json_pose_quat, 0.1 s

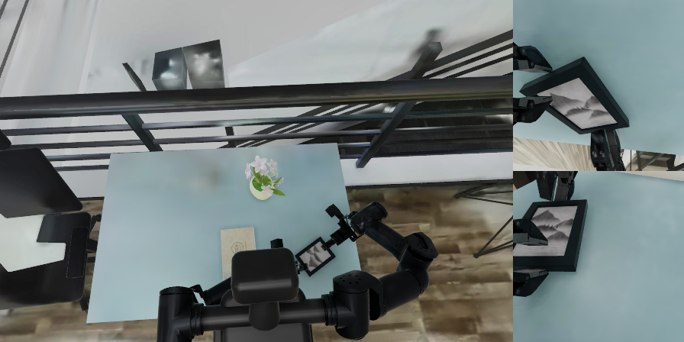R 228 -315 26, -30 50 -81, 41 -70 -59, 31. L 139 -193 24, 6 -70 -71, 8 -70 71, 31. Camera 56 7 1416, 37 -2 -93, -7 -100 -1
{"right": {"position": [0.228, -0.315, 0.026], "rotation": [0.298, -0.917, -0.251, 0.083], "gripper": 0.031}, "left": {"position": [0.139, -0.193, 0.024], "rotation": [0.382, 0.923, 0.048, 0.015], "gripper": 0.031}}

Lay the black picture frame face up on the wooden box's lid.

{"right": {"position": [0.221, -0.302, 0.035], "rotation": [0.311, -0.912, -0.254, 0.088], "gripper": 0.030}, "left": {"position": [0.143, -0.198, 0.034], "rotation": [0.387, 0.921, 0.046, 0.020], "gripper": 0.030}}
